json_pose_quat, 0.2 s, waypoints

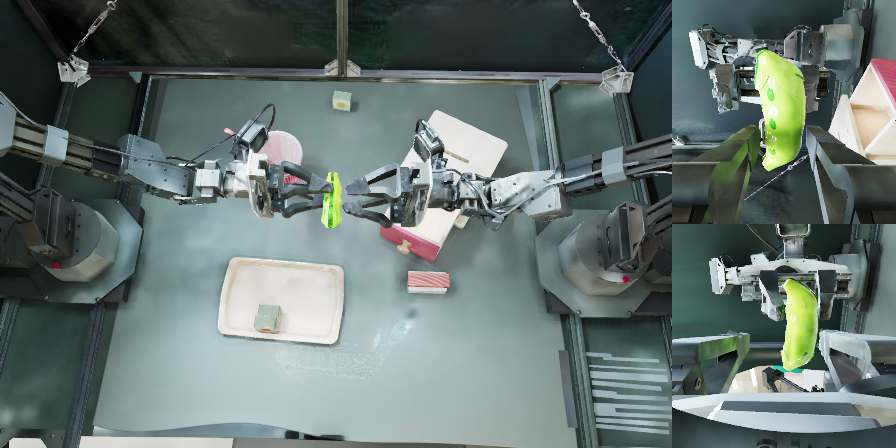R 15 -25 251, -1 100 2, -2 2 -100, 56. L 29 15 234, -1 -100 -2, -1 2 -100, 31. Camera -317 -21 955, 38 2 -92, 3 -100 -1
{"right": {"position": [0.015, -0.025, 0.251], "rotation": [0.713, -0.701, 0.004, 0.008], "gripper": 0.056}, "left": {"position": [0.029, 0.015, 0.234], "rotation": [0.005, 0.000, -0.714, 0.701], "gripper": 0.031}}

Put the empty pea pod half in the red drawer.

{"right": {"position": [0.016, -0.014, 0.243], "rotation": [0.709, -0.705, 0.003, 0.006], "gripper": 0.057}, "left": {"position": [0.029, 0.016, 0.234], "rotation": [0.005, 0.000, -0.713, 0.701], "gripper": 0.000}}
